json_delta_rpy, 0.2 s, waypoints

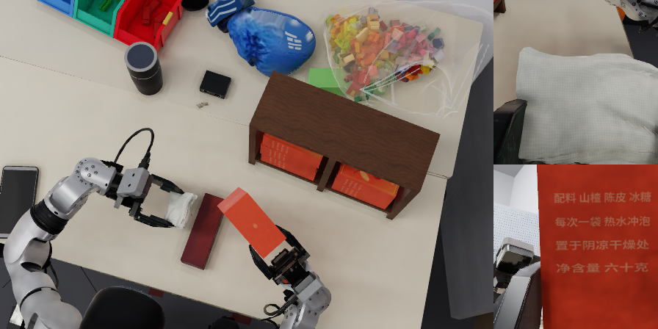R 260 -144 233, 33 68 65, 84 -52 13, 49. L 275 29 177, -2 -96 -27, -100 0 8, 55. Camera 42 -174 1392, 28 8 -96, 30 -95 0

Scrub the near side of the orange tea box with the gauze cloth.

{"right": {"position": {"x": 6.6, "y": -17.1, "z": -7.0}, "rotation": {"roll": -5.1, "pitch": -1.3, "yaw": -6.1}, "grip": 0.08}, "left": {"position": {"x": 2.1, "y": -10.0, "z": -35.9}, "rotation": {"roll": 8.7, "pitch": -1.0, "yaw": 0.0}, "grip": 0.18}}
